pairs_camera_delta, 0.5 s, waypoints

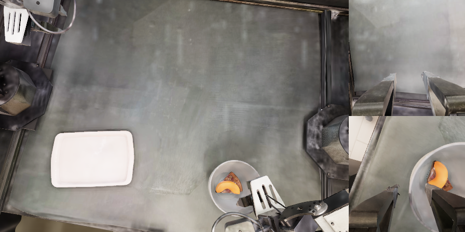R 156 218 554, -31 31 90, -28 -93 22, 33. L -256 -213 559, 38 3 92, -16 99 4, 33. Camera 698, 0 -24 -97

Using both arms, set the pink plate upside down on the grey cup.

R: position x=+5 y=-22 z=-46 rotation rx=-0.3 ry=+0.1 rz=+0.0 grip=+1 | L: position x=+0 y=+0 z=+1 rotation rx=-0.2 ry=-0.1 rz=+0.5 grip=-1
